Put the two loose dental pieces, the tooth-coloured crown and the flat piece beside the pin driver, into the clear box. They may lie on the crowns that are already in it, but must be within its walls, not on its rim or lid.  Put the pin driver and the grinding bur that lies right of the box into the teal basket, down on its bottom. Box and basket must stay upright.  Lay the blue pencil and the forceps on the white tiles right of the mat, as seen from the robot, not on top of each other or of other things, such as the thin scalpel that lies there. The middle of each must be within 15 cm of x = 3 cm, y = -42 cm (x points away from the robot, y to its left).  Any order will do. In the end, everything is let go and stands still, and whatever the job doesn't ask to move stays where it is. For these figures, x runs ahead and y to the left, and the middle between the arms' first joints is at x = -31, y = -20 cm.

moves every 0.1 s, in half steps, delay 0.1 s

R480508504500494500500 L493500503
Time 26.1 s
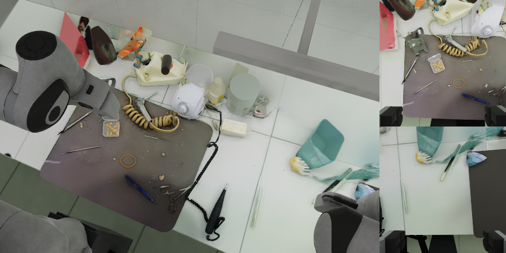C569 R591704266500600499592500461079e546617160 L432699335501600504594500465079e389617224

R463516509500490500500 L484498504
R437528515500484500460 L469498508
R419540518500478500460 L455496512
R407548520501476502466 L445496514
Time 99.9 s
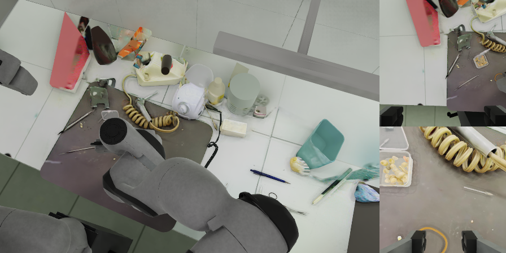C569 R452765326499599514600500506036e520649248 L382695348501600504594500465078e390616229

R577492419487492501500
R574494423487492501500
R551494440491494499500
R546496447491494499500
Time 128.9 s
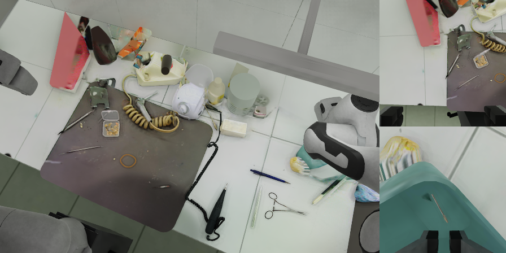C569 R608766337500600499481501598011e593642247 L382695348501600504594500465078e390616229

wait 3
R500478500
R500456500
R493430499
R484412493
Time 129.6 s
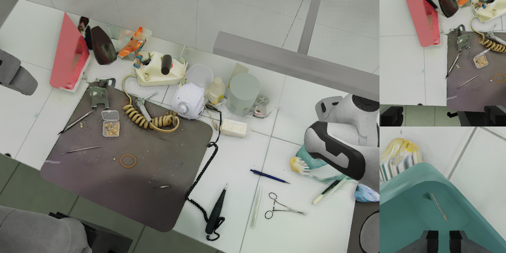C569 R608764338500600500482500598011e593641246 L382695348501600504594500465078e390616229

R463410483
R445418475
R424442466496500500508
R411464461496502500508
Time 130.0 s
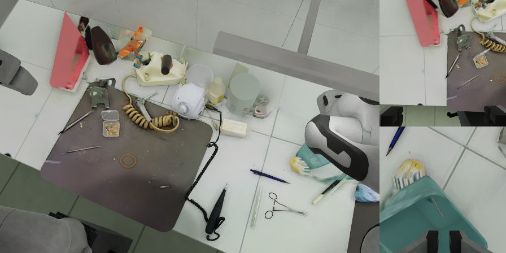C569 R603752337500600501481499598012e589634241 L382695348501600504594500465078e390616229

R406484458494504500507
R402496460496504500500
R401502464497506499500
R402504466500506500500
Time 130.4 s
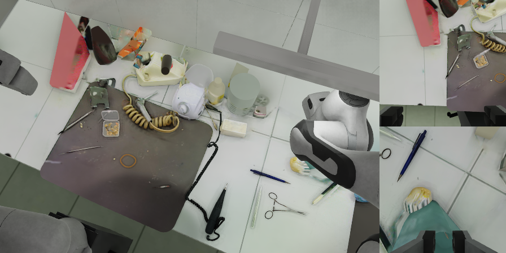C569 R590749332500600499481501598017e583629238 L382695348501600504594500465078e390616229

R403504468500506500500
R403502468500506500500
R404502470499506498500
R404502470501506497500
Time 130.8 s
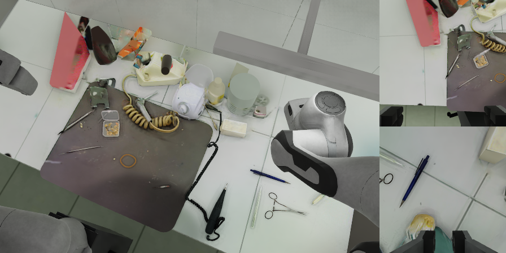C569 R576750327499600498482502598017e579626236 L382695348501600504594500465078e390616229

R402502471502506499500
R403502472502506499500
R404502472502506499500
R404504472499506498500
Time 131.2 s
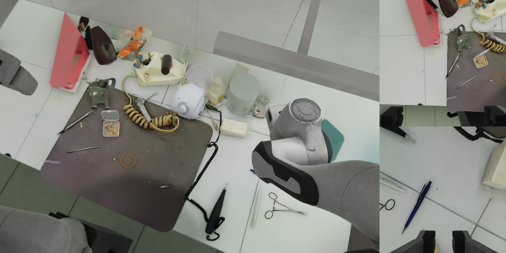C569 R560751323499600499483501599017e573624235 L382695348501600504594500465078e390616229

R404504472499506498500
R403506472501506497500
R403506474502506499500
R403508474
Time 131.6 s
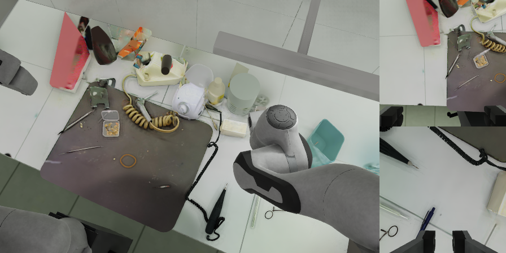C569 R548752319499600498484502599017e569623235 L382695348501600504594500465078e390616229

R406508475
R406510475
R406510475501504497500
R404512476501504497500
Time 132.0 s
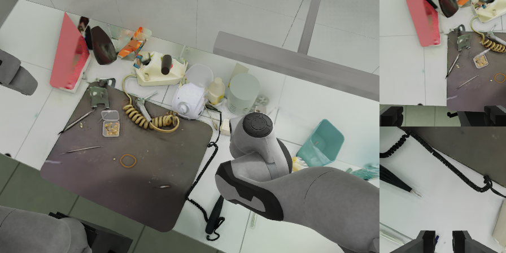C569 R534753314498600498485502599017e564623235 L382695348501600504594500465078e390616229

R404514476503504497500
R405516478
R403520479
R403524479501504497500
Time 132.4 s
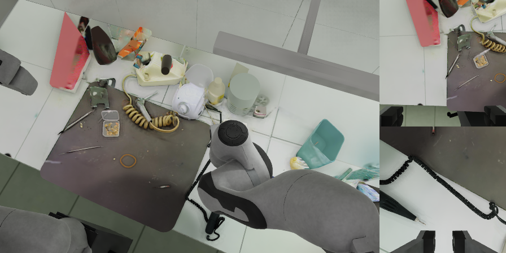C569 R520754310499600498487502599017e560623236 L382695348501600504594500465078e390616229

R402528481
R401532484
R402534486500504500500
R401536490
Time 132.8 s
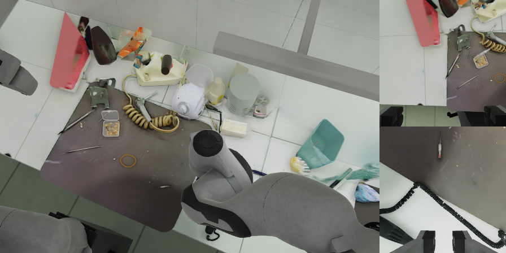C569 R507756304500600498487502599017e555624237 L382695348501600504594500465078e390616229

R400540493
R401542495502506499500
R426536504
R433538505
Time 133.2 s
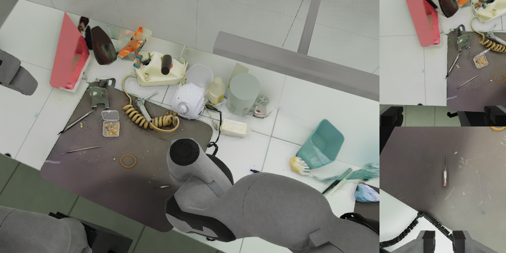C569 R493759300500600498488502599017e550626239 L382695348501600504594500465078e390616229

R440538507
R443538508
R452534509
R459536510
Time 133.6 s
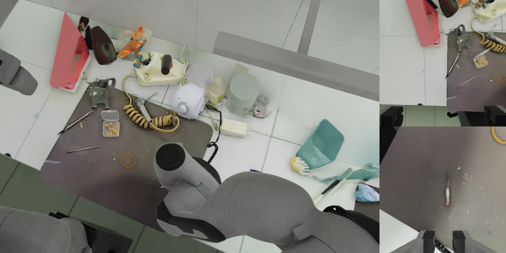C569 R486761298500600498489502599017e546629242 L382695348501600504594500465078e390616229

R466536512
R469538515
R471538514
R471536514
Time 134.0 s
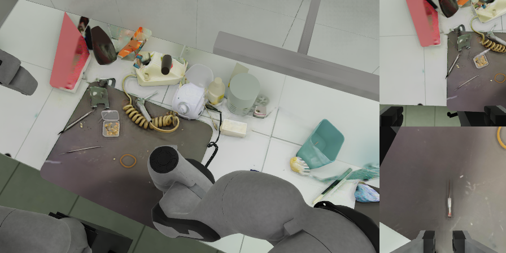C569 R483764297500600498490502599017e544631244 L382695348501600504594500465078e390616229

R473534513
R473534513
R475532512
R477528513
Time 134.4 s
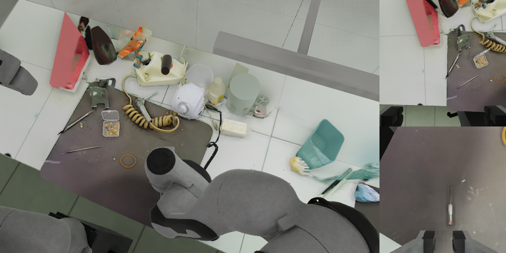C569 R481766296500600498490502599017e543633245 L382695348501600504594500465078e390616229

R482522514
R484520515
R485518517
R487518516
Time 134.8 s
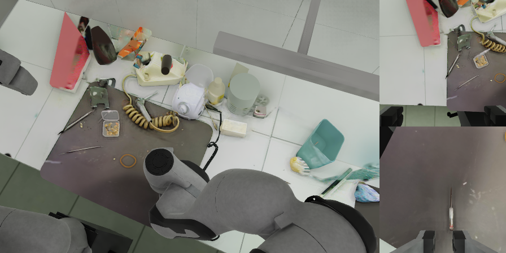C569 R480768297500600498490502599017e542634246 L382695348501600504594500465078e390616229

R487516512
R490512508
R493508505
hold
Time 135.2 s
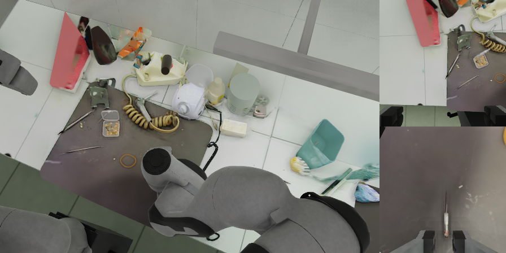C569 R478770298500600499490501600017e541636248 L382695348501600504594500465078e390616229

hold
R502494499
R504494499
R503494497
R503494497
R503494497
R503494497
R503494497
R503494497
R503496497
R505496496
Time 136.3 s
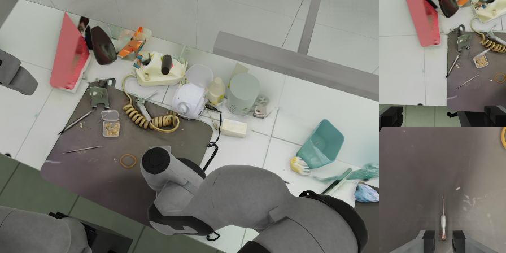C569 R478770299500600499490501600017e541636249 L382695348501600504594500465078e390616229

R505498496
R503500497
R503500497
hold
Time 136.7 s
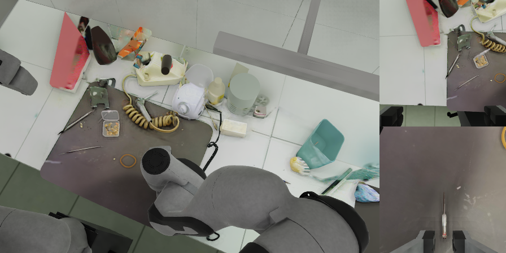C569 R478770298500600499490501600017e541636248 L382695348501600504594500465078e390616229

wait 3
R494510502498498501500
R490518502498496501500
R486524503
R486526502498494501500
R486530503498494501500
R488534507
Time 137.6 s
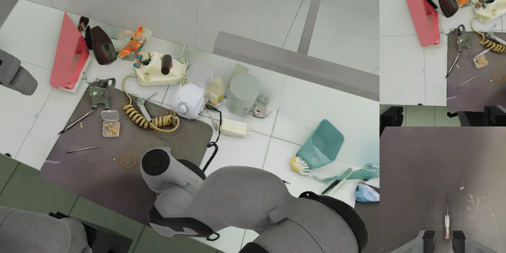C569 R478770297500600499490501599017e541636248 L382695348501600504594500465078e390616229

R489532509
R488530513
R486528514
R486526514
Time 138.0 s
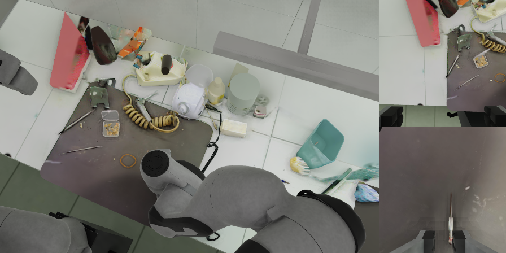C569 R478772297501600498489502599017e540637249 L382695348501600504594500465078e390616229

R486524514
R486524514
R486522514
R486522514
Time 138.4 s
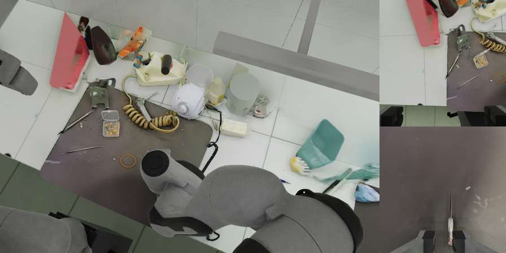C569 R478773297501600498489503599017e540638250 L382695348501600504594500465078e390616229

R486522512
R486522512
R487520512
R490516508
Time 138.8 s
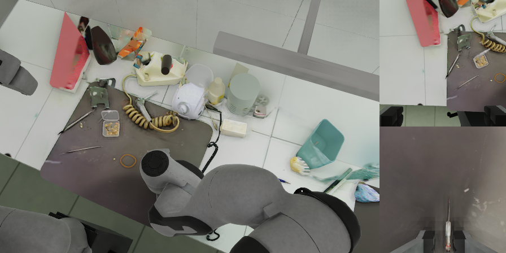C569 R477775297501600498488502599017e539639250 L382695348501600504594500465078e390616229

R496508506
hold
hold
hold
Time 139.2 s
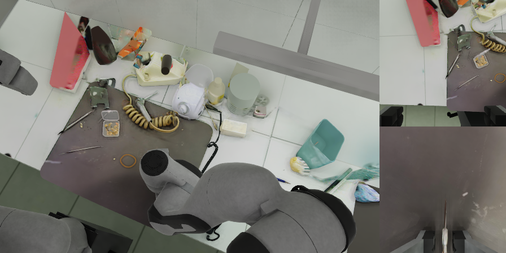C569 R476776298500600498488502599017e539641252 L382695348501600504594500465078e390616229

R499498503503500501495
R499498503503500501495
R501498502501500502495
R501498497500500500496
hold
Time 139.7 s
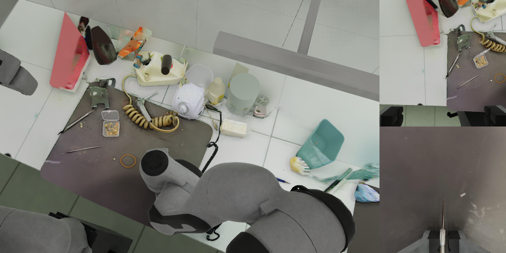C569 R476776299500600499487501599007e539641252 L382695348501600504594500465078e390616229

hold
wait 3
R501498497500500500508
hold
hold
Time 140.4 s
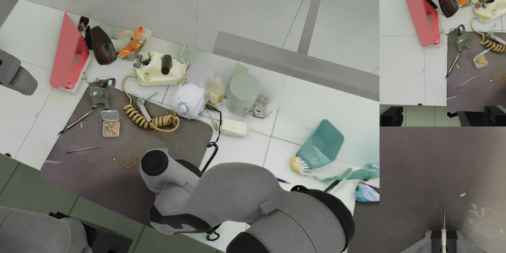C569 R476776299500600499487501599004e539641252 L382695348501600504594500465078e390616229

hold
hold
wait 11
R502480499
R503460501
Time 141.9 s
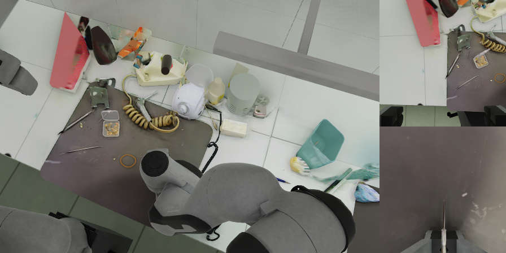C569 R476776298500600499487501599004e539640251 L382695348501600504594500465078e390616229

R513436506
R528416510
R549412515
R567416516
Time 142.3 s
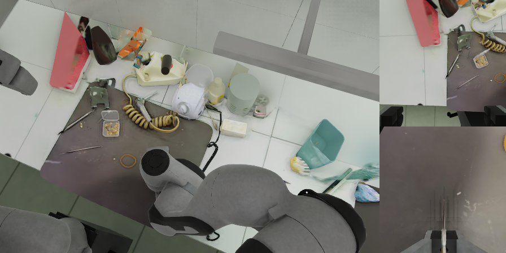C569 R477769299498600500488499599004e542636249 L382695348501600504594500465078e390616229

R581432519
R589444518495496498500
R594458518495496498500
R594466518495496498500
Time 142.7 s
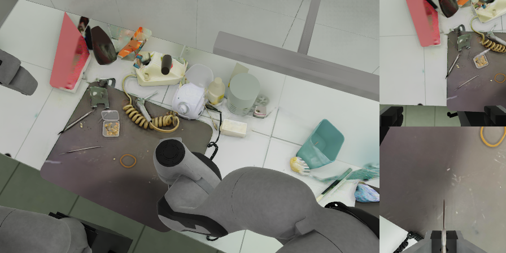C569 R490759303499600501488499599004e549629242 L382695348501600504594500465078e390616229

R592472519495496498500
R590474520496496500500
R588474521494496500500
R589476522494496500500
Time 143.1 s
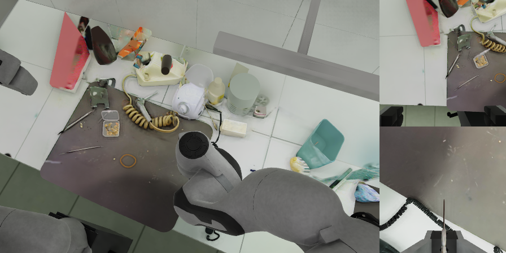C569 R502757306500600501488499599004e554626240 L382695348501600504594500465078e390616229

R589476522496494500500
R589478522496494500500
R589478522496496501500
R587478523494496502500
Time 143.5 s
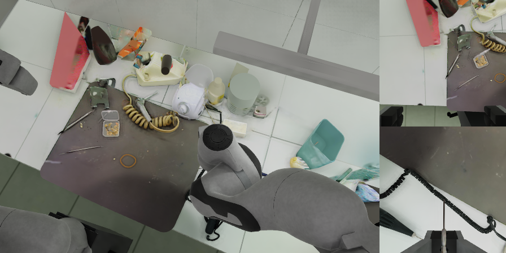C569 R516755310501600501487499599004e559624237 L382695348501600504594500465078e390616229

R587480523494496502500
R587480523494496502500
R587482523496496501500
R588484525496496501500
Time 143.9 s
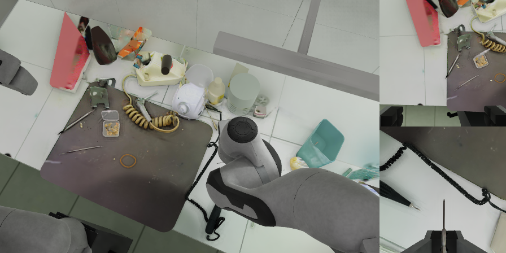C569 R530753314500600501486499599004e563623235 L382695348501600504594500465078e390616229

R588484525496494501500
R588486527494496502500
R592486530494496502500
R591486532494496502500
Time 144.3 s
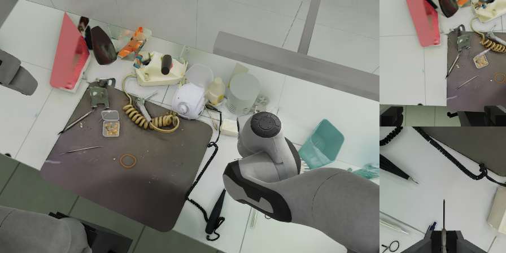C569 R543751317501600501485499599004e567622234 L382695348501600504594500465078e390616229

R590486537496496501500
R590488537496496501500
R589490539495496504500
R589492539495496504500
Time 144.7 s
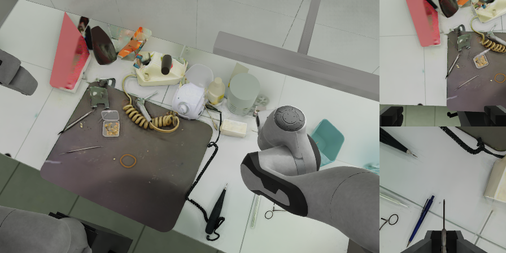C569 R557750320502600501485499599004e571622233 L382695348501600504594500465078e390616229

R590494541495496504500
R588498542496496506500
R589502544494496507500
R589504544494496507500
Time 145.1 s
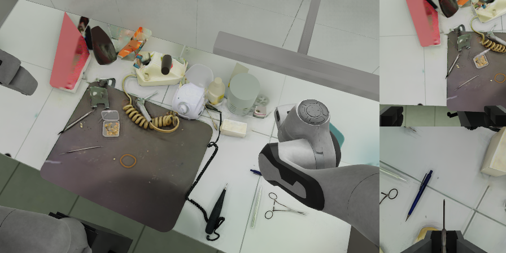C569 R572748324503600501484499599004e575623233 L382695348501600504594500465078e390616229

R590506546494496507500
R590506546494496507500
R590506548495494509500
R590506548497494508500
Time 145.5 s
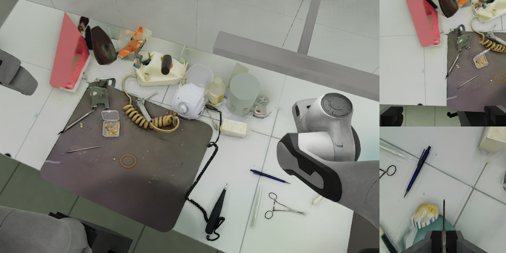C569 R586747328503600500484500599004e580625234 L382695348501600504594500465078e390616229

R590512548497496508500
R590516548497496508500
R583536544496496506500
R576550543496496506500
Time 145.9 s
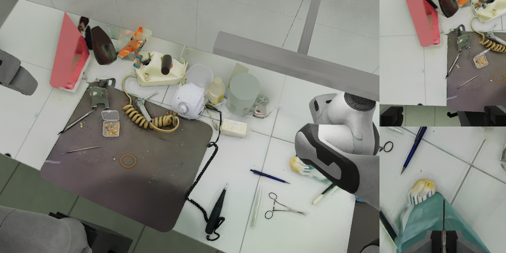C569 R598748331503600501483500599004e584628236 L382695348501600504594500465078e390616229

R551548535496496506500
R536556531496494506500
R526558528495494504500
R521556526497494503500
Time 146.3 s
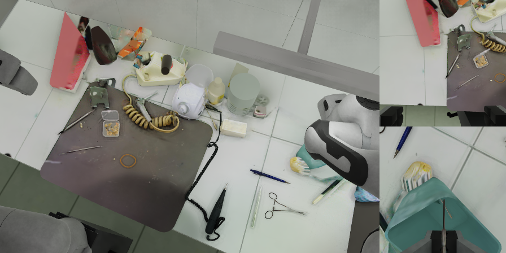C569 R605754334501600500484501599004e589633240 L382695348501600504594500465078e390616229

R521550526
R517544526
R514538524
R512534523
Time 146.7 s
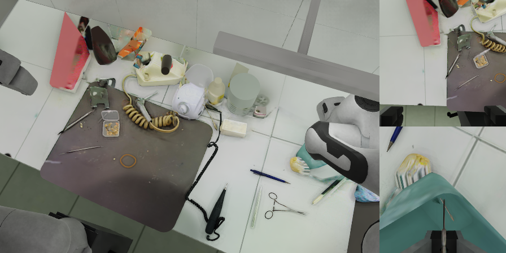C569 R606760334500600498484502599004e591637243 L382695348501600504594500465078e390616229

R512532523
R511530522
R511530522
R511528522
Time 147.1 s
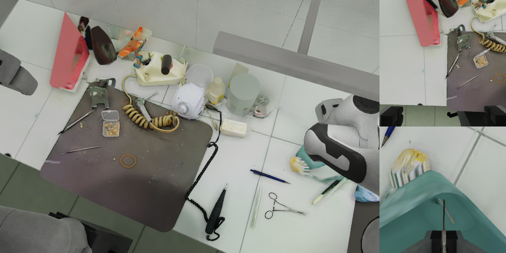C569 R606764334499600498483502599004e592639244 L382695348501600504594500465078e390616229

R511522522502496499514
R511518522502496499510
R511512522502496499506
R511510522
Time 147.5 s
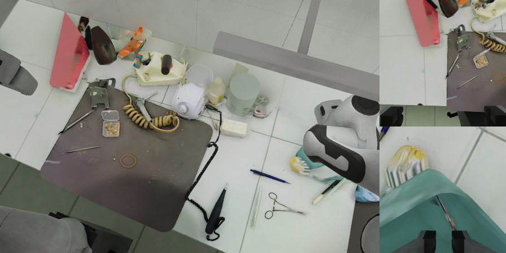C569 R606765334499600498483502598016e593640245 L382695348501600504594500465078e390616229

R511510522
R510510520
R507510519
R505508513
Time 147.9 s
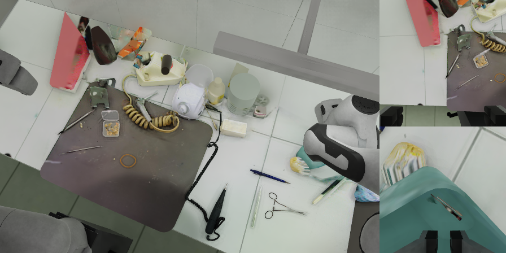C569 R607765336500600499482501598013e593641246 L382695348501600504594500465078e390616229

R503506507
hold
hold
R499496498
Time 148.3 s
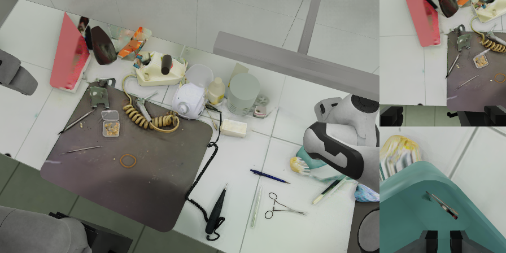C569 R608767337500600499481501598013e593643247 L382695348501600504594500465078e390616229

R499496496
R499496496
R499496496
R499496496
R499496496
R499496496
R499496496
R499496496
R499496496
R499496496
R499496496
R499496496
R499498496
R498498494
R498500494
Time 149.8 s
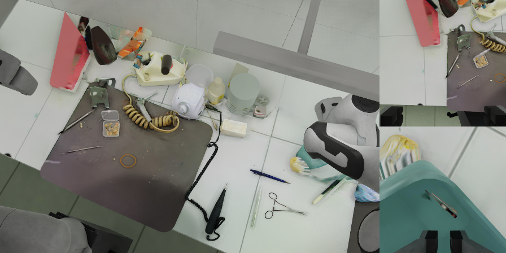C569 R608766337500600499481501598013e593642247 L382695348501600504594500465078e390616229

R499500496
hold
hold
hold
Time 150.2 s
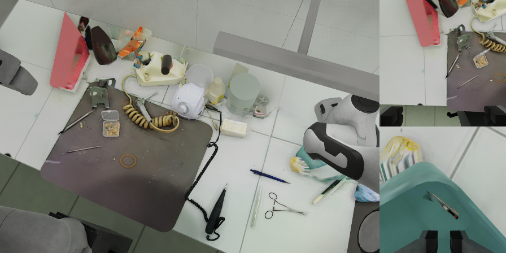C569 R608766337500600499481501598013e593642247 L382695348501600504594500465078e390616229

R500480500
R500460500
R503432501
R504414500
R511404500
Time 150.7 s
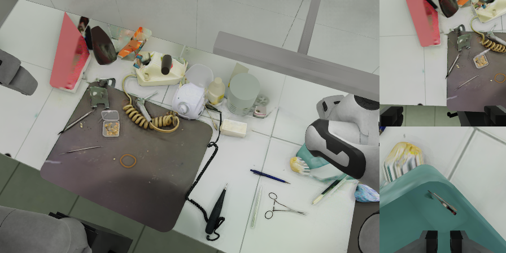C569 R608761337500600499482501598013e592640245 L382695348501600504594500465078e390616229

R517402500
R523408499500498500540
R530412501500498500540
R539418506501498502540
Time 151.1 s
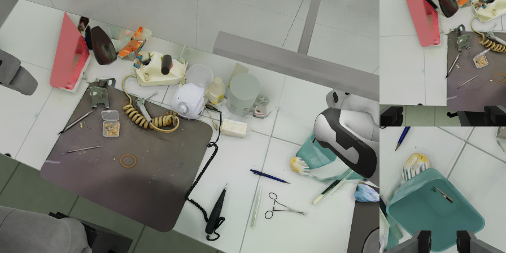C569 R611747337500600499482501598036e589633240 L382695348501600504594500465078e390616229

R546422512501498502530
R547430515501498502519
R546440518501498502507
R530462516
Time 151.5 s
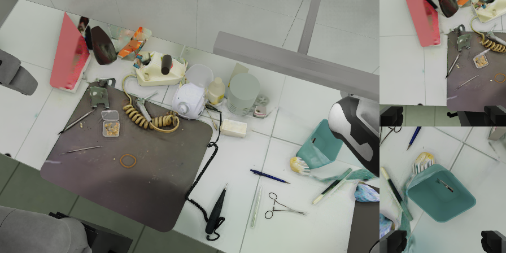C569 R618734337501600499482502598076e588630236 L382695348501600504594500465078e390616229

R517482515
R505496513
R503502512
R503502512
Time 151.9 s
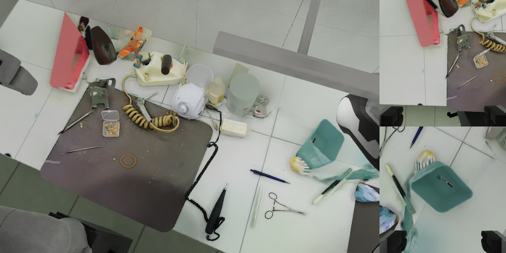C569 R620731338501600499482502598076e589629235 L382695348501600504594500465078e390616229

R503502512
R504502511
R504504511
R504506509
R502508506
